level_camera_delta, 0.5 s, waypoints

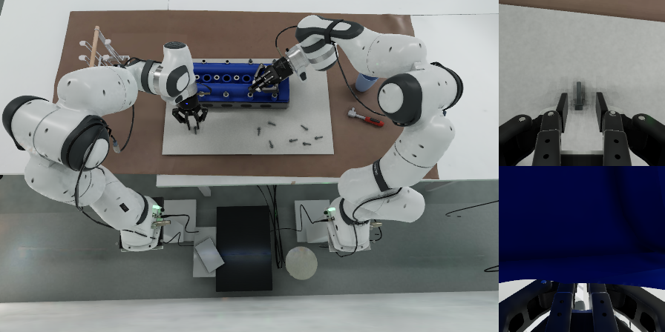R 10 1021 617, -83 36 -42, 45 0 -89, 12. L -226 1110 502, 2 92 -38, -99 -3 -11, 33. Camera 1149, 0 96 29, 100 0 0

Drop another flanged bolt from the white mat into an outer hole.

R501509500500500500488 L504510499499500498492
